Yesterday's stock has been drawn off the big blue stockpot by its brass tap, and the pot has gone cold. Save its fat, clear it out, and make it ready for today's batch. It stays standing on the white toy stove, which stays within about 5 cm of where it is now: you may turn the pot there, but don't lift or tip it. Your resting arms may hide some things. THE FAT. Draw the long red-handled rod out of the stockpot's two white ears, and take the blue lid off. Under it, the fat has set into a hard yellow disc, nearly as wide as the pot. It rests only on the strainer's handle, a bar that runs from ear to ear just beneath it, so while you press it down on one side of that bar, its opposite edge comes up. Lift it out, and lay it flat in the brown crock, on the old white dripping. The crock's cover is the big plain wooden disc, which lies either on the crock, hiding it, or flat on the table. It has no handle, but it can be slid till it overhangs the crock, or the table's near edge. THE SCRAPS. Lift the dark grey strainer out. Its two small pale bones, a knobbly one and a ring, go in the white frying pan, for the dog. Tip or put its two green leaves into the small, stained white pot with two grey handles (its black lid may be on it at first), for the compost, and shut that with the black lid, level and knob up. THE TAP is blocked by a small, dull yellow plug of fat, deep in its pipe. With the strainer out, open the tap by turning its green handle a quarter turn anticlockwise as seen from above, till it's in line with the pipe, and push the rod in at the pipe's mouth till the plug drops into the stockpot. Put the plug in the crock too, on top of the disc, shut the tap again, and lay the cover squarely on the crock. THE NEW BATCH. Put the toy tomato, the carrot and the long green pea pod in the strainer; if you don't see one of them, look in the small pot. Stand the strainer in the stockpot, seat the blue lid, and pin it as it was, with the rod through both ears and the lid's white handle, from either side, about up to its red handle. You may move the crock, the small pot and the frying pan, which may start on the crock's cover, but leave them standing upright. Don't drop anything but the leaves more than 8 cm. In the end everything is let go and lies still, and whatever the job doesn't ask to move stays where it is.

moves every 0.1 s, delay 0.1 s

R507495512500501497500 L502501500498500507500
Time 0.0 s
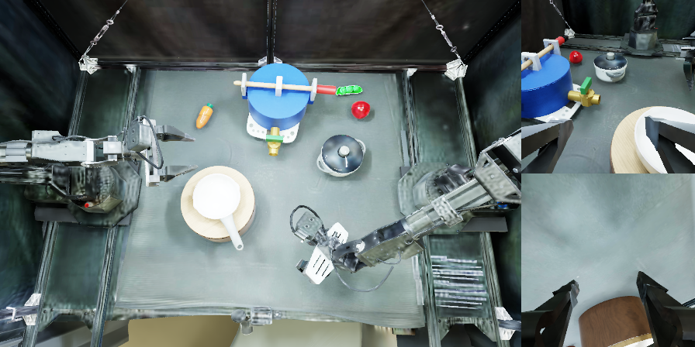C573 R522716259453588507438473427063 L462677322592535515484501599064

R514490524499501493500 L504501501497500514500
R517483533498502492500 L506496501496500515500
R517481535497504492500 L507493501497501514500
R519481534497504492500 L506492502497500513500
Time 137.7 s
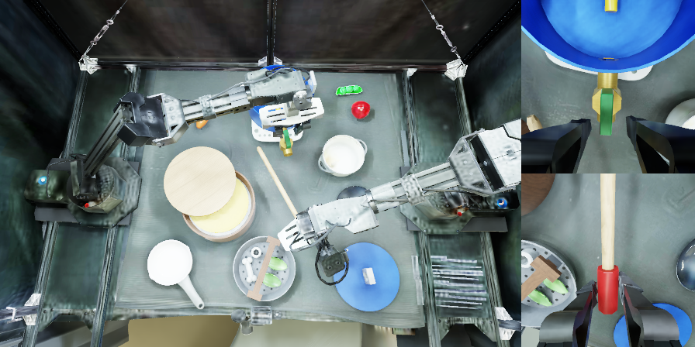C573 R524709282497600502590502543022 L512703342498600498403498478031

R492532515500492499490
R495534511500493499490
R497531509500496498490
R500527505500497498490
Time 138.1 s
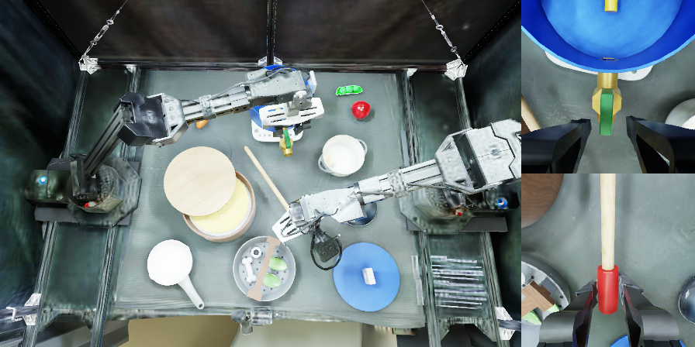C573 R521717287495600501586503552022 L512703342498600498403498478031

R501524502
R502521502500499498490
R502518501
R502516501
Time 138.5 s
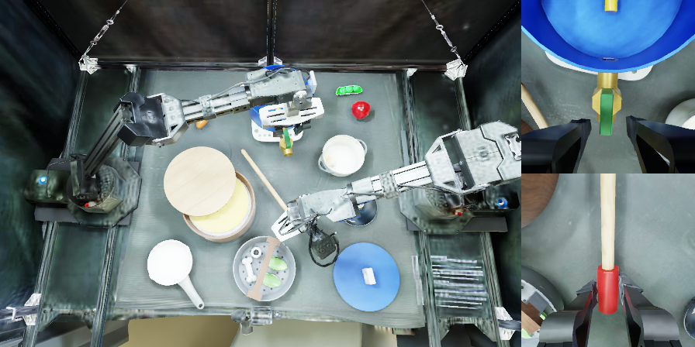C573 R520723288495600501584504554022 L512703342498600498403498478031

R503515501
R503515501
R503515500
R503513500
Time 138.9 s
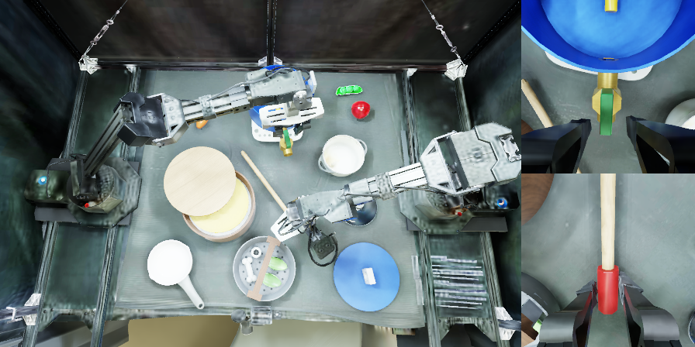C573 R520726288495600500584504554022 L512703342498600498403498478031

R503510500
R502508500
R503507501
R503507500
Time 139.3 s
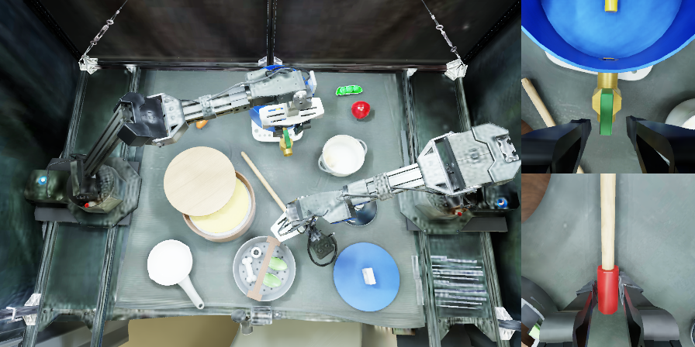C573 R520727288495600500584504554022 L512703342498600498403498478031

R503506501
R503506500
R503506501
R503506501
R503506500
R503505500
R501503500
hold
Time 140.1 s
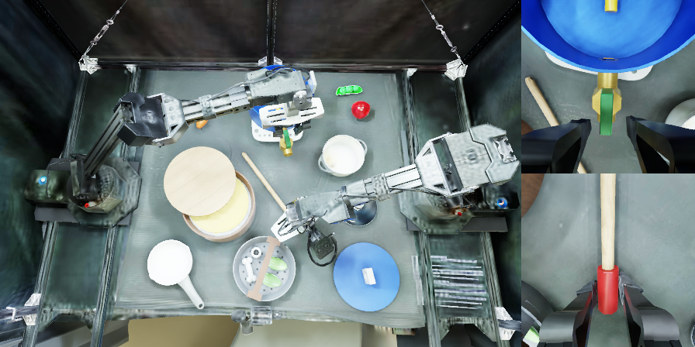C573 R520728289497600501584502554022 L512703342498600498403498478031

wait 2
R500500500500500500523 L498498493501507500500
R500500500500500500523 L495497486501515499500
R500500500500500500518 L494494480501520498500
L494493476501523498500
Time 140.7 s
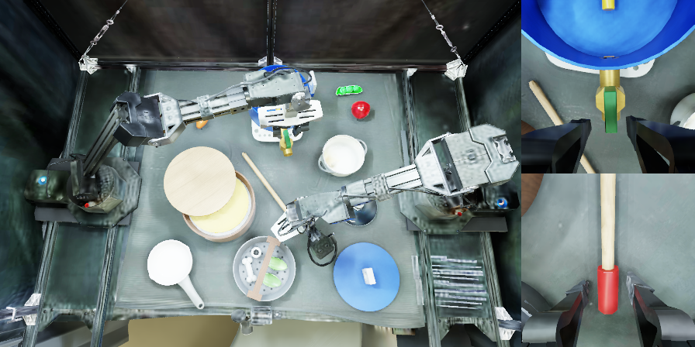C573 R521729289497600501584502554041 L511702341498600498401498488031

R500488500 L493493476501523498500
R501476500 L493494476501523498500
R506464501 L493494478501523497500
R511456501 L493495479501522498500
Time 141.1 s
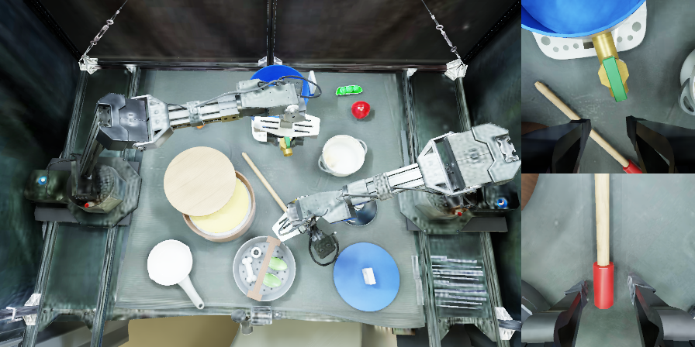C573 R522726289499600501584500554043 L510700334501600499401501516031

R509466500 L496496484500515498500
R520475501 L496497486500513499500
R530479503 L496498486500513499500
R536478503 L495497484501515499500
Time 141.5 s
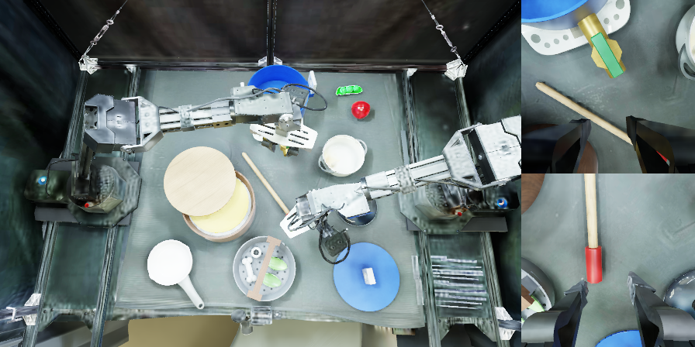C573 R527715290498600501584501554043 L509698329502600499407502536031

R524484502 L497498488501511499500
R525485502 L498498488501511499500
R530484502 L496498488501513499500
R536480502 L495498485501515499500
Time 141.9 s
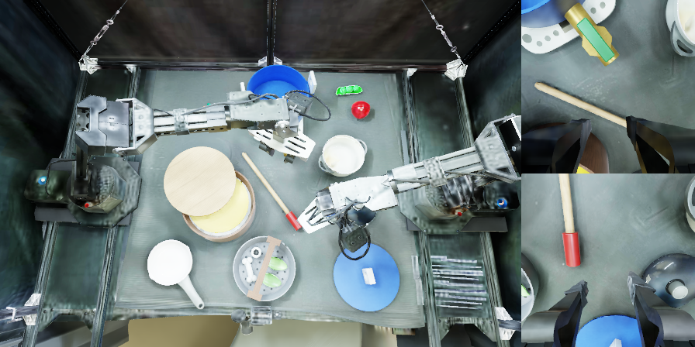C573 R537709292497600501584502554043 L508697325503600499413503549031

R525486500 L497499488501510499500
R526486500 L497499488500510499500
R532485500 L496500487501513499500
R537481502 L496499485501515498500
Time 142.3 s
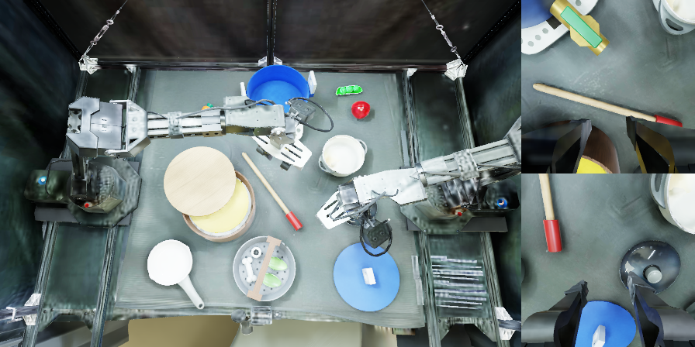C573 R547704294497600501584502554043 L507696322505600500420504560031

R526488500 L498500488501511499500
R526489500 L497500487501512499500
R531487501 L495501486501514499500
R532486501 L496500485501515499500
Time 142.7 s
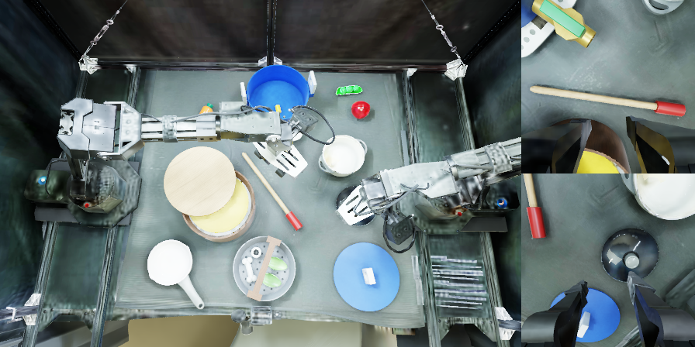C573 R557698295496600501584503554043 L507696318506600500431504572031

R528488501 L495501481501518498500
R525490500 L494502478501521498500
R516495499 L493502475502523498500
R508499498 L493502475502523498500
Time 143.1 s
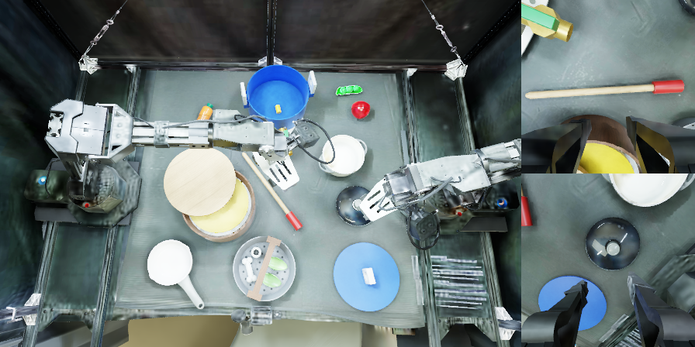C573 R566693296495600501584503554043 L505695312508600500449504586031

R503502498 L493502475502523498496
R502502497 L492503476502523498500
R502502497 L493502476502523497500
R501502497 L493502476502523497500
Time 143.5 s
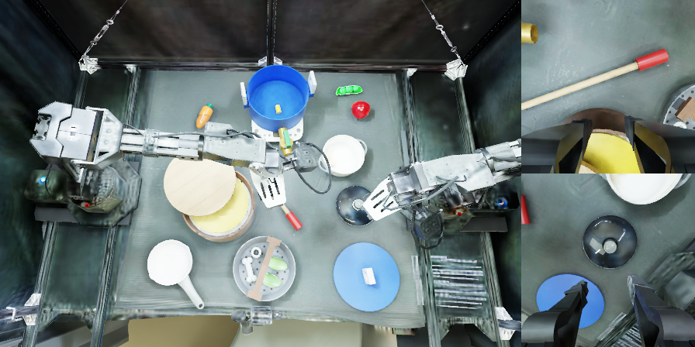C573 R567693296496600501584503554043 L504695303511599500476503597028

R501502497 L493502475502523498500
R501502498 L493503475502523498500
R501502497 L492504475502523498500
R501502497 L492504476502523497500
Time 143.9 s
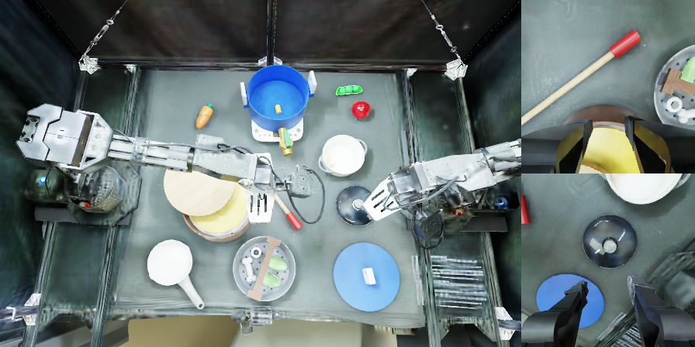C573 R567693296496600501584503554043 L502694295514599499504501600028

R501502497 L493505476502523497500
R501502497 L493505476502523498500
R501502497 L493507476502523498500
R501502498 L492508476503523497500
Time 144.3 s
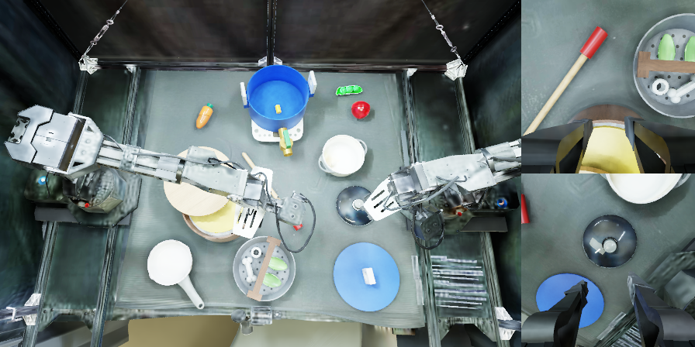C573 R567693296496600501584503554043 L500695286517598497532497595028

L493510476503523497500
L493510476503523497500
L493512477503523497500
L493514478503523497500
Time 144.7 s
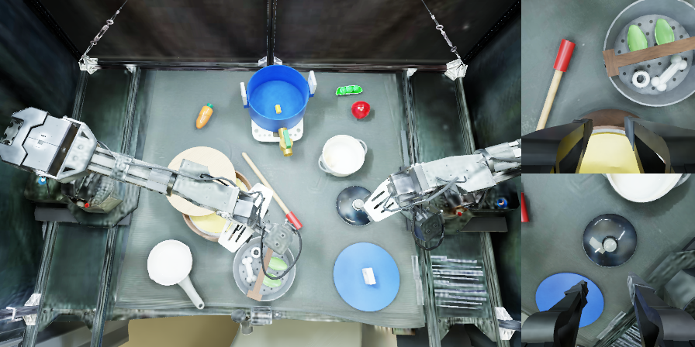C573 R567693296496600501584503554043 L497696277520598495557492581028

L493515478503523497500
L493515478503523497500
L492515478503522497500
L492515478503522497500
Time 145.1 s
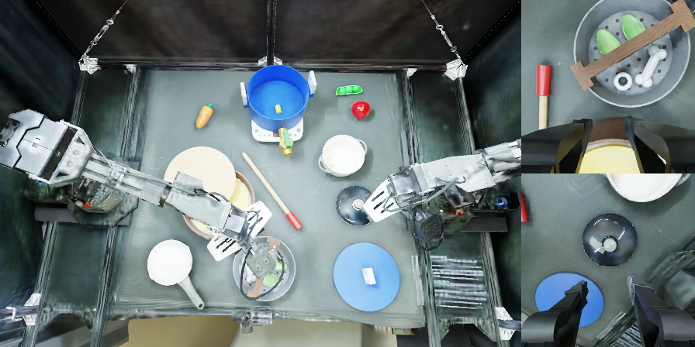C573 R567693296497600501584503554043 L495700269523597493578486561028

L493515478503522497500
L493515478503523497500
L493516478503523497500
L492517478503522497500
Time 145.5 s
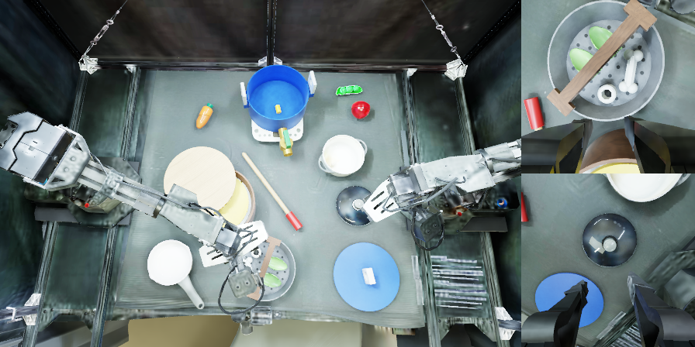C573 R567693296497600501584503554043 L492703261525596490591480536028

L494521479503519497500
L496523482502515498500
L497524486502512499500
L497524490502508501500
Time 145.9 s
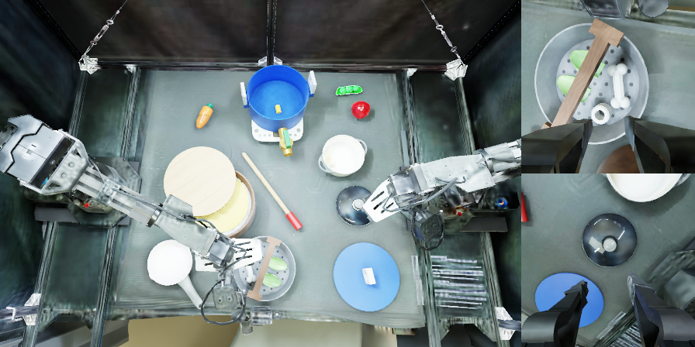C573 R567693296497600501584502554043 L490706254529595487595473515028

L498523493501504502500
L499521495501502503500
L499522497501501503500
L500520496
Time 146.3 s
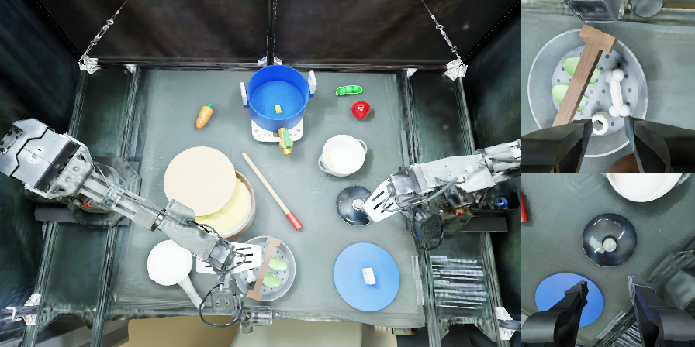C573 R567693296497600501584502554043 L490710253529595486596472510028

L500520496
L499521496
L498518497
L497515497
